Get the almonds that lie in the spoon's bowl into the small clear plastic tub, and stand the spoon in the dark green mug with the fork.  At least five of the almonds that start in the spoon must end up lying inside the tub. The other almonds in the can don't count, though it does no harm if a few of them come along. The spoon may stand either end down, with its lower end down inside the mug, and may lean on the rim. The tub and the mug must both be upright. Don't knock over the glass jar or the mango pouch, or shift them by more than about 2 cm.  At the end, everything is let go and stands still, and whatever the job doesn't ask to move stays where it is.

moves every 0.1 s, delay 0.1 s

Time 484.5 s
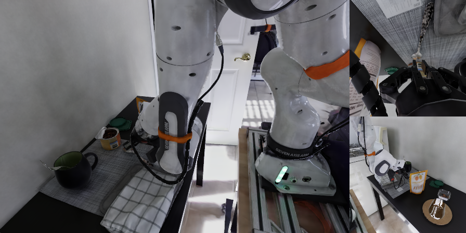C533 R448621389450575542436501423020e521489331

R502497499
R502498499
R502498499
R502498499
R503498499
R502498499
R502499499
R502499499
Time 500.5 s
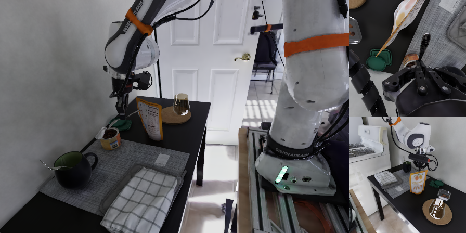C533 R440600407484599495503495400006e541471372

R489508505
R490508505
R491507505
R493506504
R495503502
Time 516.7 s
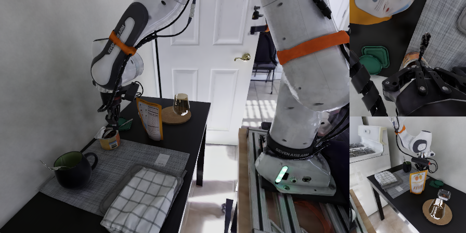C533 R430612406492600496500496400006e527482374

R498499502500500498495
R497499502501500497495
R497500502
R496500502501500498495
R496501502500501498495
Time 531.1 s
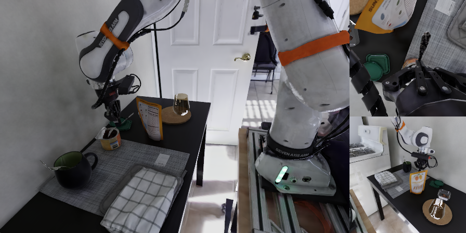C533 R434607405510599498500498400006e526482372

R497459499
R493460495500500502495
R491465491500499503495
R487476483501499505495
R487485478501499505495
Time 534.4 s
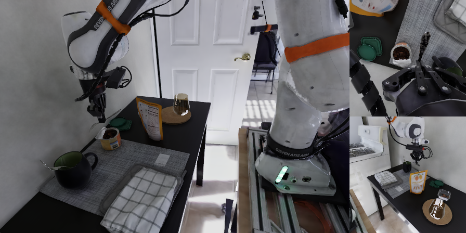C533 R425593391495600501501501400006e532475365

R506520485503513511495
R509521483503514512495
R510520483504515513495
R511519486505515513495
R511518488505515513495
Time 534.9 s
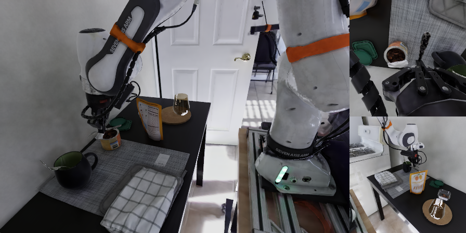C533 R424602386479598505484502401006e533474363

R511518488505515513495
R510518488505515512495
R508519488505515512495
R505522488505515512495
R503526489505514512495
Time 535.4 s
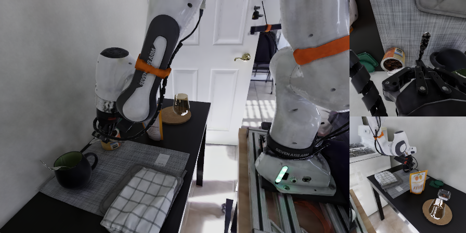C533 R428609380465592515463501407006e532475354

R503531490506513511495
R503532492506512509495
R500525497506509507495
R497521500506506505495
R495517503505505504495
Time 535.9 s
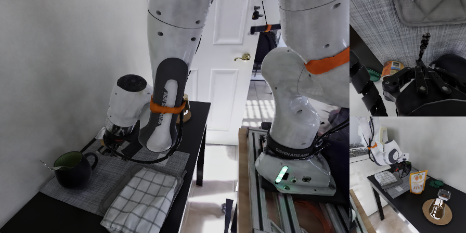C533 R432620374458587524448498414006e526482338

R495514504505504503495
R495511504505503502495
R495509503504502502495
R493506502504501502495
R492506503504500502495
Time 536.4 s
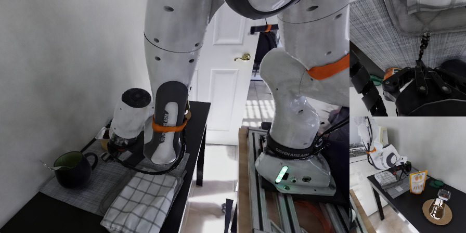C533 R434626374457586528444499417006e522488331

R492506503504500501495
R492507504504500501495
R491506503503499501495
R489503503503499501495
R489501502503499501495
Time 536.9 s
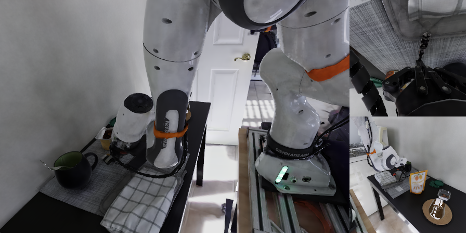C533 R435628374457586529443499418006e521490329

R488500501503499501495
R488500501503499501495
R488500501503499501495
R490500502
R493500502
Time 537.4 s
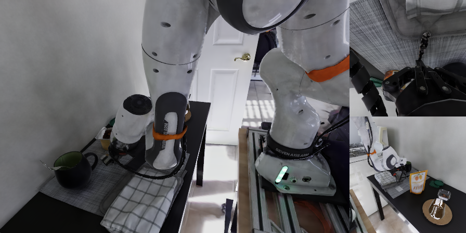C533 R433628374456585529443499418006e521491328

R497500503
R499500502
hold
hold
R502499500
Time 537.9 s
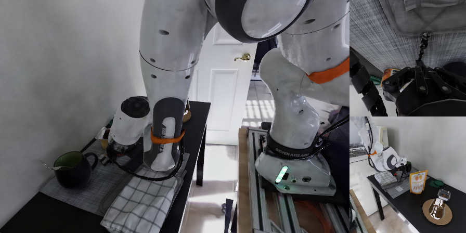C533 R431629374456584531444501417006e520493326

R502499499
R502499499
R502499499
R502499499
R502499499
R502499499
R501499499
R501499499
R501499499
R501498499
R501498499
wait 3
R502501500
R502501500
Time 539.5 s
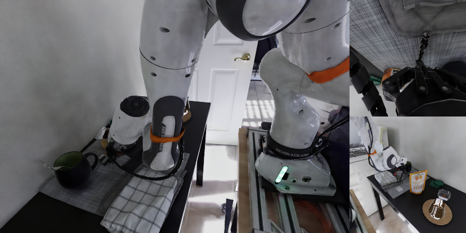C533 R431628374456584531443501418006e520492327

hold
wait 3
R501502498
R502504497
R502505497
R501505498
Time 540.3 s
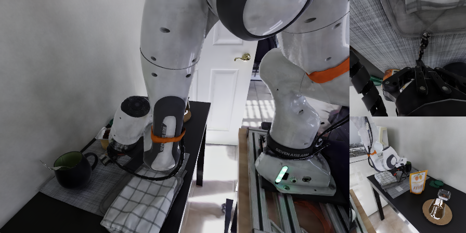C533 R432629374457585531443501418006e520492327

R500505499
R499505499
R499505499
R498504499
R498504500500500501514
R498504500500500501507
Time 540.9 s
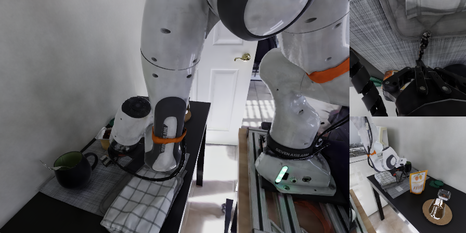C533 R433629374457585531443501418006e520492326

R498504500500500501506
R498504500
R498503501
R498503502
R498503503
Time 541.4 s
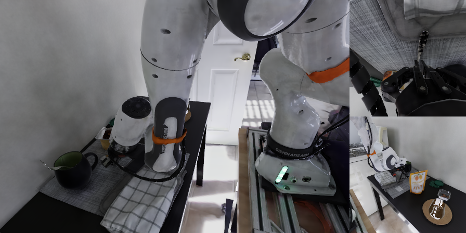C533 R433630373457585531444501417012e520493326

R498503502
R498502502
R497501501
R497500500
R497499499500500501510
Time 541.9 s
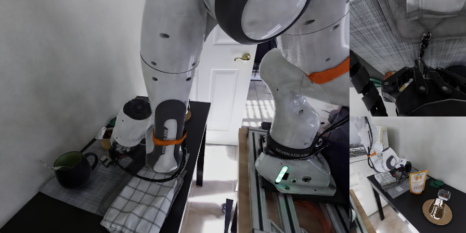C533 R433630374456585531443501418012e520493326

R498499499500500500510
R499500500500500500508
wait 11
R502496498
R503492497
R506482497499501499500
R509471496499502499500
R509463499497506497500
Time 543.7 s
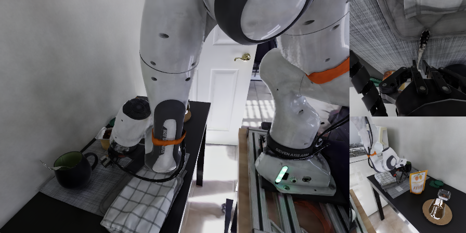C533 R432629374456584531443500418022e520493327

R512458501495509495500
R510460506492513493500
R508462512490515491500
R504465516489517491500
R500467518488518491500
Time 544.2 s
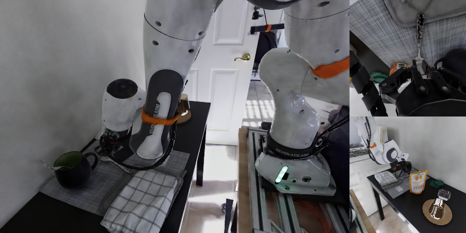C533 R432619377466588532432500426022e527484330

R497469519488519491500
R496470519488519491500
R494474518488519492500
R493477517488518492500
R493484517488519493500
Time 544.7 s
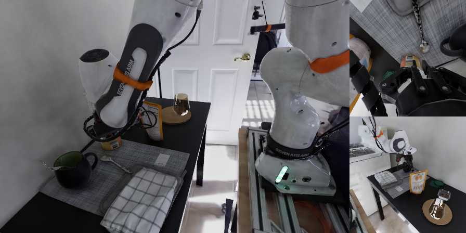C533 R430609386483595526416500445022e529479339

R492488518488519494500
R491494519489519495500
R489499521489520496500
R488503521490519496500
R489505519491517496500
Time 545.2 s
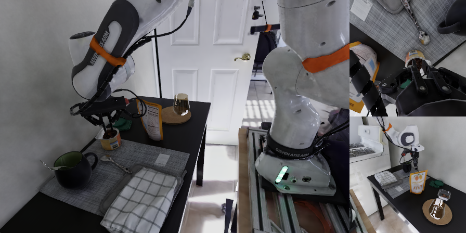C533 R427604395493599513406498467022e526480346

R489506516493514496500
R490505512494512496500
R492504509495510497500
R493503507496509497500
R494503506496508498500
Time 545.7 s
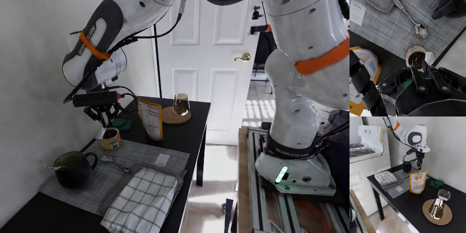C533 R424605401498600505401499483022e521484350

R495503505497507498500
R496502505497507498500
R496502505497506498500
R497502503498505498500
R498502501499503498500
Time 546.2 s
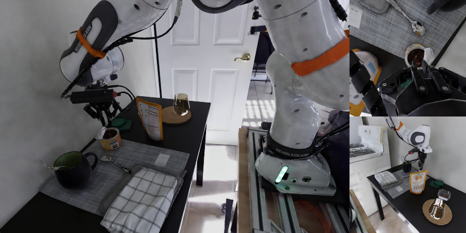C533 R423605404499600501400499491022e519487352

R499502499
R499502497
R500501497
R501501498
hold
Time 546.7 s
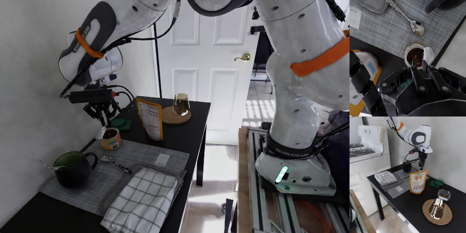C533 R422605404500600501400500492022e518488352

hold
hold
hold
hold
R500507499497498502491
R500514498493495504491
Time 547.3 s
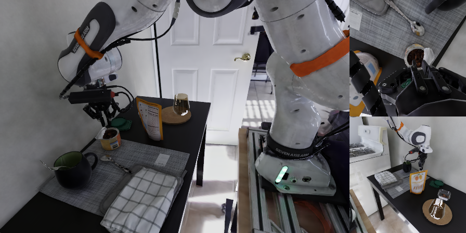C533 R422606403501600500400501493021e517488353

R500521497491493505493
R501525499490491506500
R500519501493492505500
R499516501497494504500
R498514500499495504500
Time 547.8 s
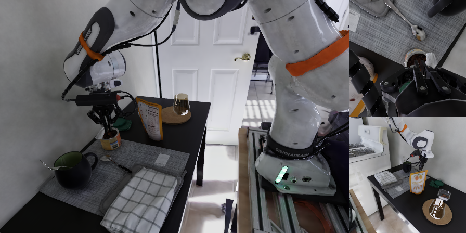C533 R423613402498599489401497489012e516490357

R496510499500496503500
R497510499501497503500
R498510501501497503500
R498511502501497503500
R498509502501497503500
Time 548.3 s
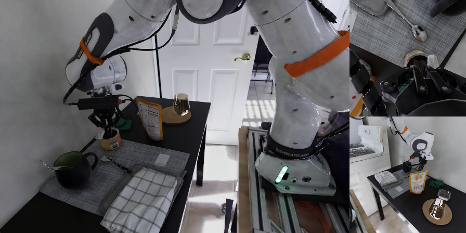C533 R423616401497599488401496488012e515491357

R498508503501497503500
R498507502501497503500
R498507502501497503500
R498508502501497503500
R499506502501497502500
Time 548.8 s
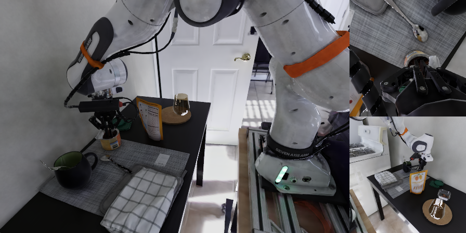C533 R423619401497599488401496488012e514493357

R499504503501497502500
R498502503501497503500
R498501503501497503500
R498501503501497503500
R498501502501498503500
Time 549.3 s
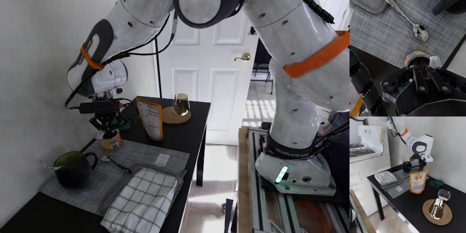C533 R423620402497599489401496487012e513493357

R499501501
hold
R503501500
R503501499
R502500499
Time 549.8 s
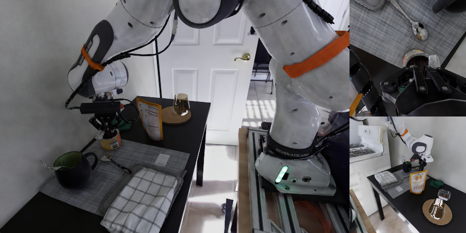C533 R422620402495599489401494486013e513493358

R502499499
R501498499
R501498499
R501498499
R501498499
R501498499
R501498499
R501498499
R501498499
R500498499
hold
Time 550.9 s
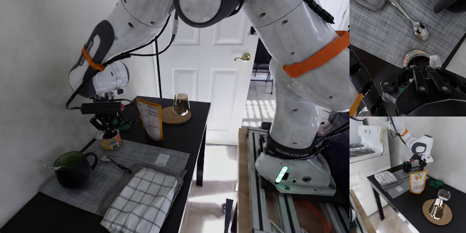C533 R422620402495599489401493486013e514493358

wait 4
R500502500
R500503500
R500504500
R500505500
R499506501
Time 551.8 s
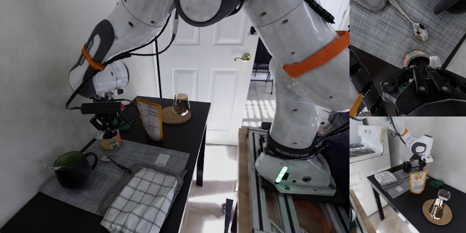C533 R423620402495599489401493486013e514493358

R499507502
R498507502
R498507503
R497507503
R497507503
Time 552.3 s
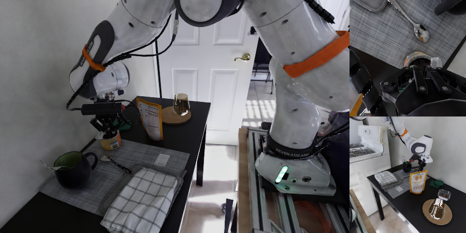C533 R423621401495599489401494486013e514493358

R497507503
R497508504
R497508504
R497509504
R497509504
R497508504
R497507504
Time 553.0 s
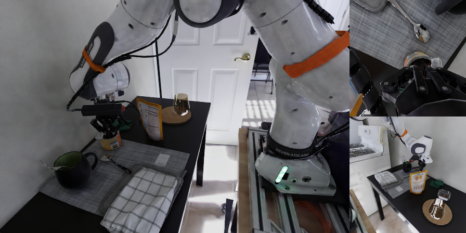C533 R423622401495599489401493486013e513493357

R497507504
R497506504
R497505504
R496504503
R500500500
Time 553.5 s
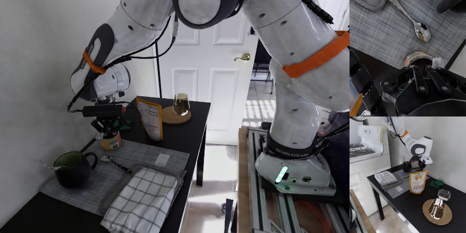C533 R423623401495599489401493486013e513494358

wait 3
R500500500499500500500
R500499500497499499500
R500499500496499499500
R500499500495499498500
R500500500494500498500
